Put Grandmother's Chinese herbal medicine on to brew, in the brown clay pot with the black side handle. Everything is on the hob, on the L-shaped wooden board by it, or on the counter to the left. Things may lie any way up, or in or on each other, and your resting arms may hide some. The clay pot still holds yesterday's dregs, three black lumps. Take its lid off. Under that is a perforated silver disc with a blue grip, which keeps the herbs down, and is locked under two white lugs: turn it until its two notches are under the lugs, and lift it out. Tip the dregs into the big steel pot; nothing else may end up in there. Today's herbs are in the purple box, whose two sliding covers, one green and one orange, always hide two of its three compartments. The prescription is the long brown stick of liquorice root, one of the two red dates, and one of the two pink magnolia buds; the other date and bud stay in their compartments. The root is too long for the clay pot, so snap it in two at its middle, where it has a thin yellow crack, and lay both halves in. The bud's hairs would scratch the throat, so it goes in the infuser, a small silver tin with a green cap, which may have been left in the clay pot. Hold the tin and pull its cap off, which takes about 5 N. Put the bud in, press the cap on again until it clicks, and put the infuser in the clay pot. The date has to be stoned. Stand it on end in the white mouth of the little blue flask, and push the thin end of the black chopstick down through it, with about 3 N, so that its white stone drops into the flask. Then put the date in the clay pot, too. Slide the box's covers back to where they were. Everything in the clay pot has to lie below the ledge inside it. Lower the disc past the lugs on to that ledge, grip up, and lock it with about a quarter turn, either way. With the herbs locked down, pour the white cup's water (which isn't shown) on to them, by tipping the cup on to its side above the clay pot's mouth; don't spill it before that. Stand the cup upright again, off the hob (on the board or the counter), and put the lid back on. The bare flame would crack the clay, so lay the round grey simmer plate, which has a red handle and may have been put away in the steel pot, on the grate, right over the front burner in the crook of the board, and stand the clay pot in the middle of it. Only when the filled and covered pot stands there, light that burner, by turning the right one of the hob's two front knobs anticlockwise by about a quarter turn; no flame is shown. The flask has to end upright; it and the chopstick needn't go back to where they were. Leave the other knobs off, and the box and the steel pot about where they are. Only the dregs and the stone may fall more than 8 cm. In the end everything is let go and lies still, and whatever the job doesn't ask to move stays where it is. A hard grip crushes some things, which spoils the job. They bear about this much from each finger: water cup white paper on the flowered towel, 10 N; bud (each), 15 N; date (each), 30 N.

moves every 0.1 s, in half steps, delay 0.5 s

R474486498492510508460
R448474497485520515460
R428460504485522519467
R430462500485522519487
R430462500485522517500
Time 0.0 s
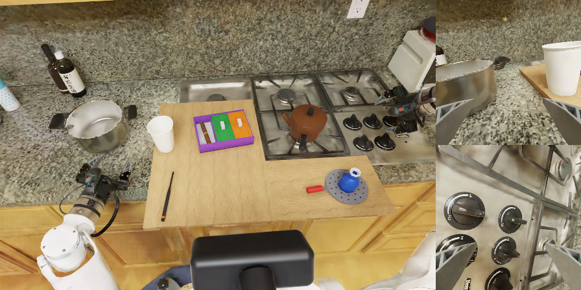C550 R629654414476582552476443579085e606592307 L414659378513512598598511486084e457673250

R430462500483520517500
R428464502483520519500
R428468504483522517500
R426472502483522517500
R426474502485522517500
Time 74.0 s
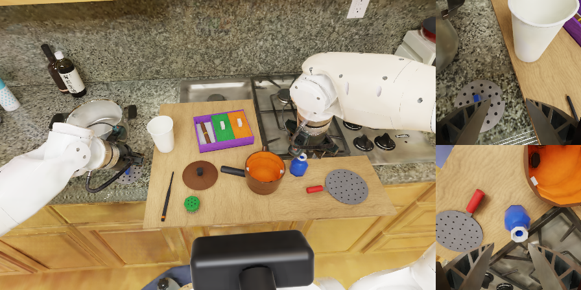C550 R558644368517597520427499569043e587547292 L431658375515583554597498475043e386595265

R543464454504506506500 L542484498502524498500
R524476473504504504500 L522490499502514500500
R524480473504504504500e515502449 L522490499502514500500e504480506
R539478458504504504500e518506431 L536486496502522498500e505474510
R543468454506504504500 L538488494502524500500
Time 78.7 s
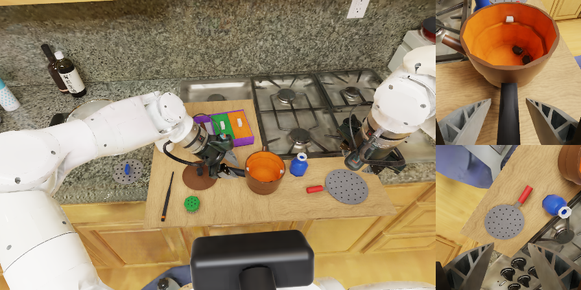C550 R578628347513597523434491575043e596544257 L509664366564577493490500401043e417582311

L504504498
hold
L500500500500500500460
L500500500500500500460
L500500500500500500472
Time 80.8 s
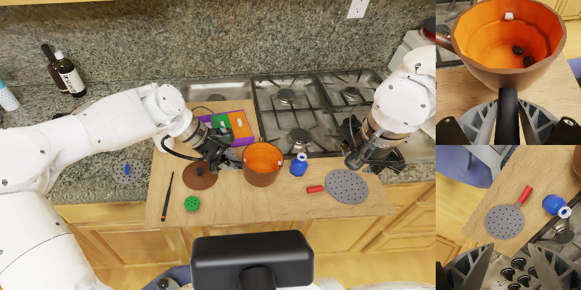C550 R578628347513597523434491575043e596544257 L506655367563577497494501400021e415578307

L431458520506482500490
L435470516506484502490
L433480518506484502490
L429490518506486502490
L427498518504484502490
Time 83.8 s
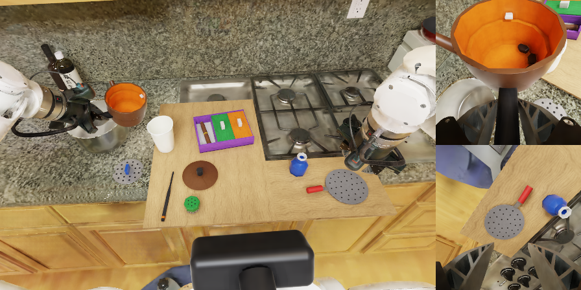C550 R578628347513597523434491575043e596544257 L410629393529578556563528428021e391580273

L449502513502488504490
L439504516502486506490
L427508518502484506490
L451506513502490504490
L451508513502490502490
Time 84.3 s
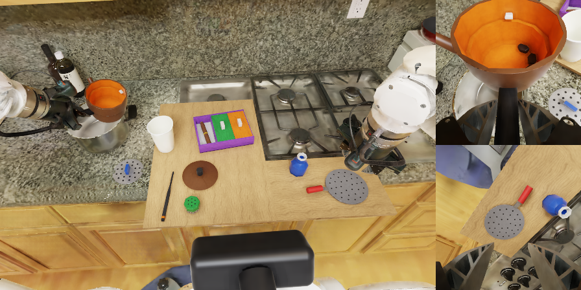C550 R578628347513597523434491575043e596544257 L394630397520577560570532436021e391580275

L441508517502488504490
L429510516502484506490
L451508511502490504490
L459508510502492502490
L461506512502492502490
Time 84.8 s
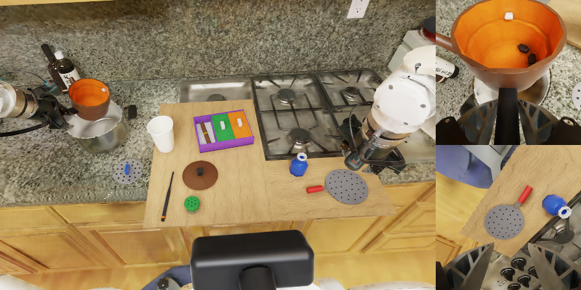C550 R578628347513597523434491575043e596544257 L381632400511577563574535443021e392580277

L463504510502492502490
L473500508502494502490
L479498509502494502490
L483498509
L486498507502496500490
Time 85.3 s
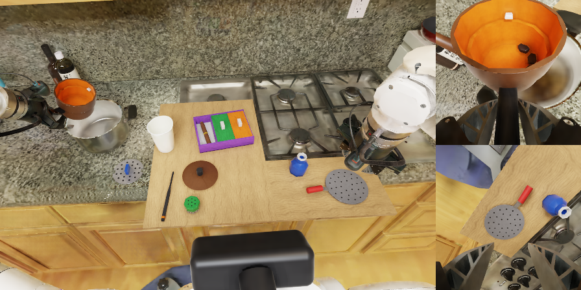C550 R578628347513597523434491575043e596544257 L368634403503577564578538451021e394581281

L486498505
L486498505502496500490
L486498505
L490498505
L498496504
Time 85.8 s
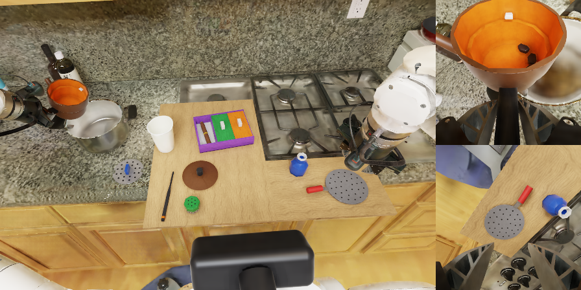C550 R578628347513597523434491575043e596544257 L361636405498576565580540455021e395581285

L502494502
L502494502
L502494502
L502494502
L500494502
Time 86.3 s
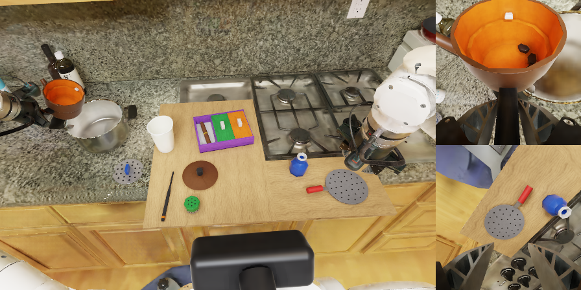C550 R578628347513597523434491575043e596544257 L358636405496576565581540457021e395582286

L500496500
hold
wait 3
L493494510503504516490
L489490517508508533490
L495490520510512537490
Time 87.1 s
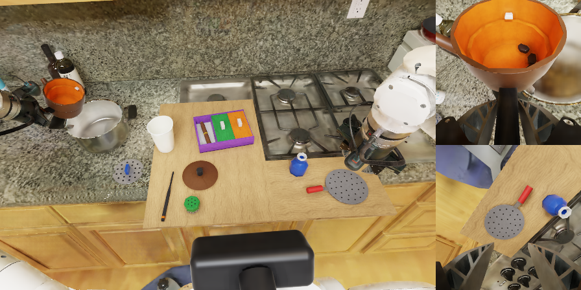C550 R578628347513597523434491575043e596544257 L359636406497576565581540457021e395582286

L497494516508512535490
L497494514508512535490
L501496512510512537490
L506498508510512535490
L510502505510512535490
L510502505512510535490
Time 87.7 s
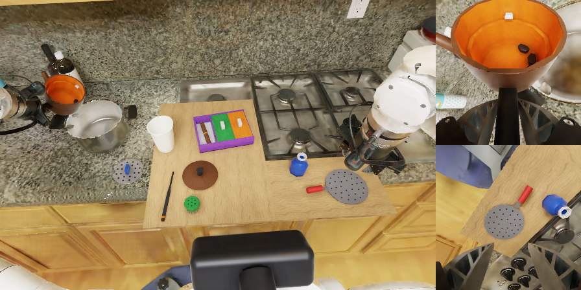C550 R578628347513597523434491575043e596544257 L356633409484570570568559456021e394581282

L512506503512510535490
L514506501512512533490
L516506499514512533490
L514506499514510533490
L518508499514510533490
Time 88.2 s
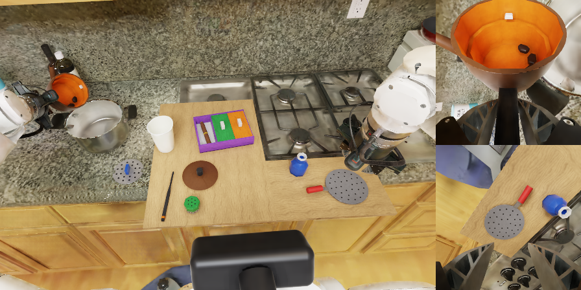C550 R578628347513597523434491575043e596544257 L356631412471554579540582458021e391583276

L518508497514512533490
L518508495514512533490
L516506493516510533490
L518504493516510531490
L518504493516512531490
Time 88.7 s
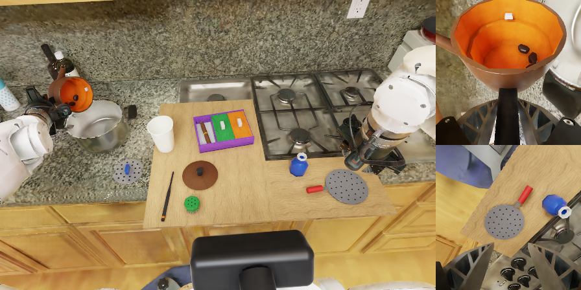C550 R578628347513597523434491575043e596544257 L359629413465532588508595469021e389587272

L519502491518512531490
L517506489518510531490
L519506489518510531490
L510510495509506519490
L508510494507506514490
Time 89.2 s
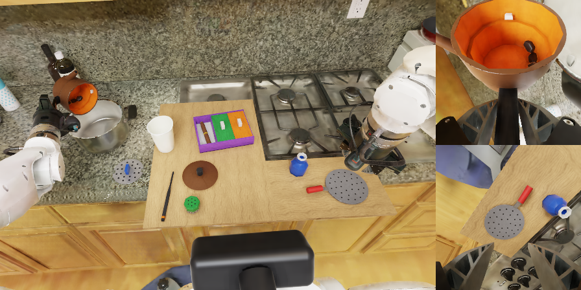C550 R578628347513597523434491575043e596544257 L364627413469506595477596486021e388591271

L514498493515508519490
L512504493513506519490
L510508493511506519490
L512502493515508521490
L510504493515508521490
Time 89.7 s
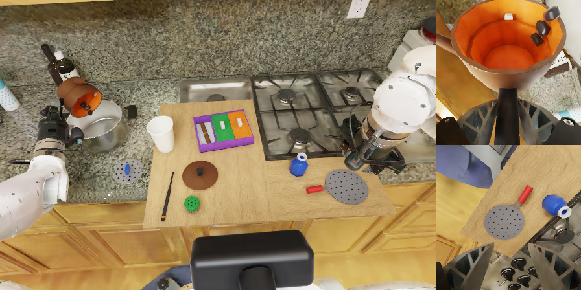C550 R578628347513597523434491575043e596544257 L368626411478485596455589503021e388594275

L506508496507504510490
L500508500
hold
hold
hold
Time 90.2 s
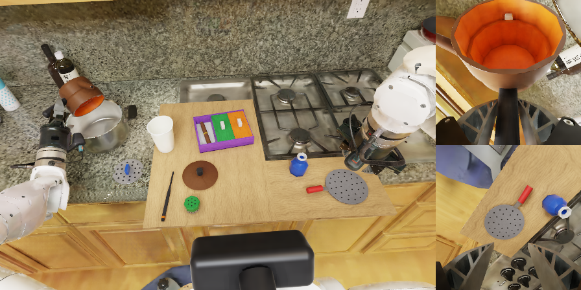C550 R578628347513597523434491575043e596544257 L372625409490467594440577521021e390598280

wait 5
L519492511489500489490
L541484522477500477490
L557470525478502471490
L557472523478502471490
L559478520476502473490
L565480516476502473490
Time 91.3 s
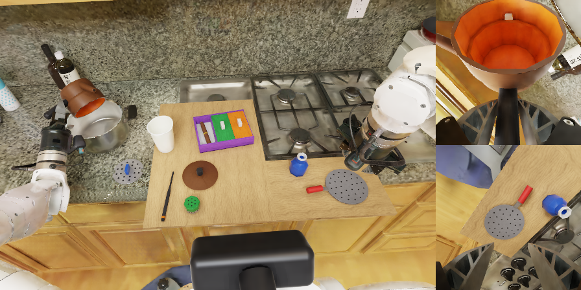C550 R578628347513597523434491575043e596544257 L372626409489468594440578519021e390599281

L572484508476502473490
L576488503476502471490
L578488499478502473490
L578486497479502475490
L554488497489502483490
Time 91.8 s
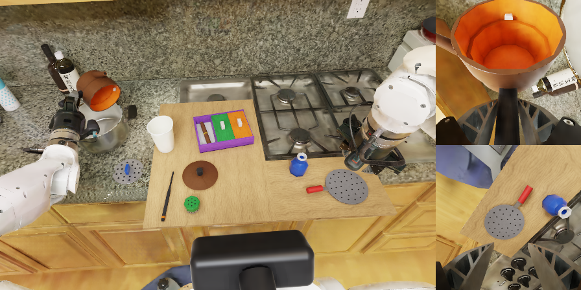C550 R578628347513597523434491575043e596544257 L386622416484497599464593497021e389590273

L554490495489502483490
L563500490481500479490
L560490494487502485490
L559488489489502485490
L563498482483500481490
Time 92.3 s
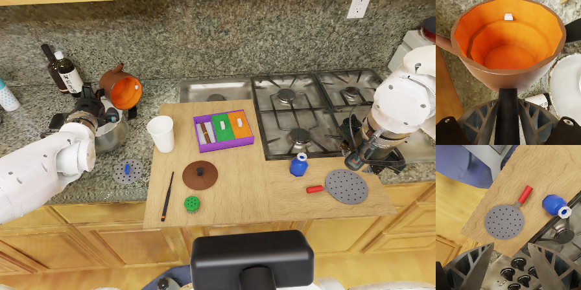C550 R578628347513597523434491575043e596544257 L403621415487519597486597479021e389584272

L567492484485502483490
L565488482487502483490
L566494476485502481490
L572492474485504483490
L570492474485502483490
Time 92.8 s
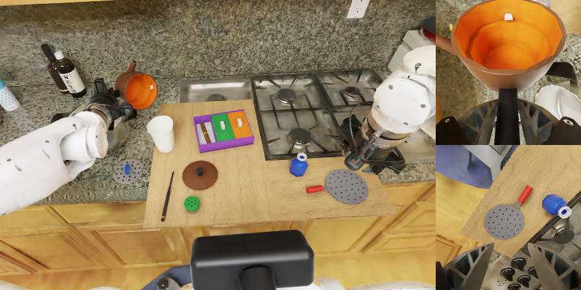C550 R578628347513597523434491575043e596544257 L417623412490537592503593463021e391580273

L572494472485502483490
L572494472485502481490
L570496470485502481490
L568496468485502483490e516472507
L570498466485502483490e518470507
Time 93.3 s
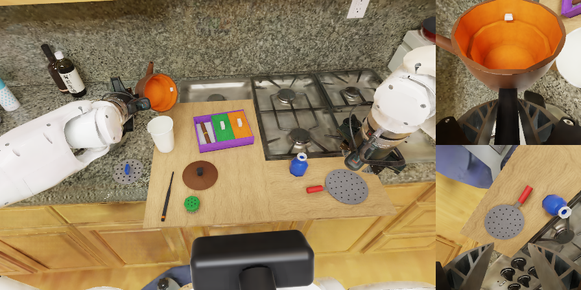C550 R578628347513597523434491575043e596544257 L432622406497550587516586451021e393576275

L539494480492500492490
L539498478492502492490
L552498469489500487490
L566498462487502485490
L543498477493502490490e512478501
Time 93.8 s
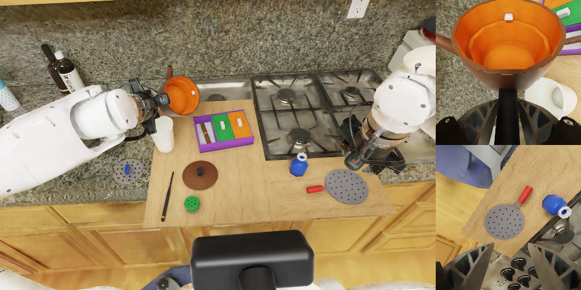C550 R578628347513597523434491575043e596544257 L451622397508563577531572438021e396572278

L539508476491502489490e512478499
L544520467487500487490
L554526461485502483490
L552532461485502483490
L546540461485500483490e506492502
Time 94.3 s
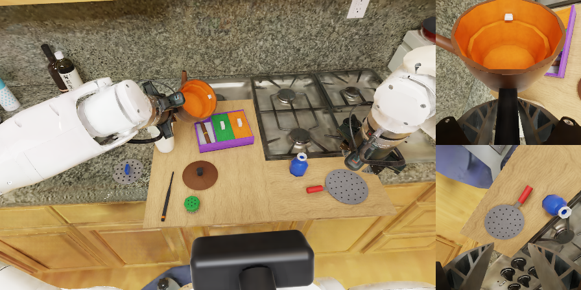C550 R578628347513597523434491575043e596544257 L463622390516568571538562432021e398569280

L544546461485500483490e506490500
L523532475490500491490
L526532473491502489490
L536540464487502485490
L541548454483500483490e500504506
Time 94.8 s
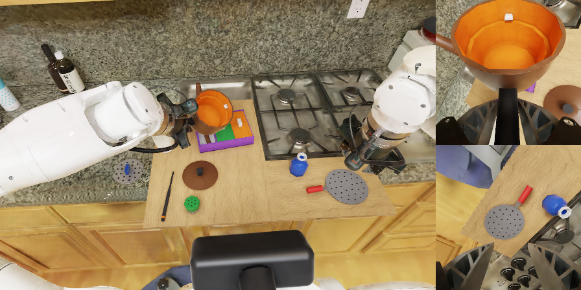C550 R578628347513597523434491575043e596544257 L476629381527574562547546425021e400567281

L528528472491500489490e502496502
L524532471490500491490
L534538464487500485490
L541550452483502483490
L526532469489502489490
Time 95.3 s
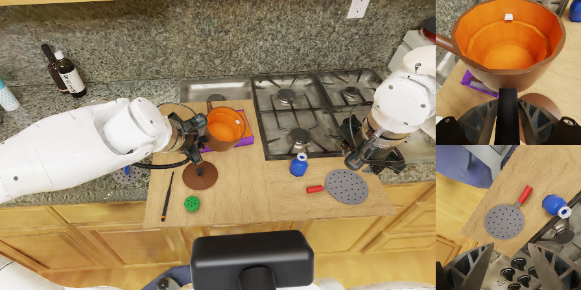C550 R578628347513597523434491575043e596544257 L483638374535577554551533420021e400568282

L526532469489500489490
L536538464487500483490
L539548454485502483490
L524534469489500489490
L515534479492500494490
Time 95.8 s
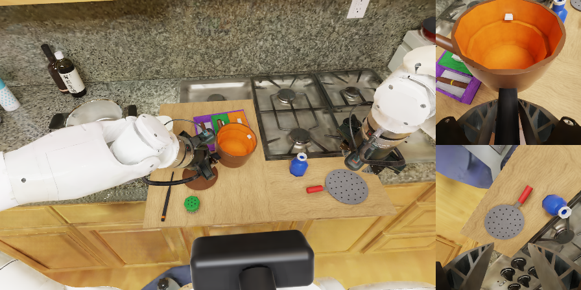C550 R578628347513597523434491575043e596544257 L492647364544578545553518417021e400570284

L513536487496500494490
L511540483494500496490
L509532486494500496490
L507522488
L502520492
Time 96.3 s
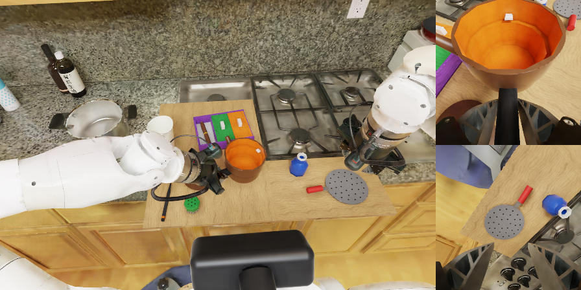C550 R578628347513597523434491575043e596544257 L499655358552576539555505417021e399573286

L502518496
L500518496
L500516498
L500516498
L500516498
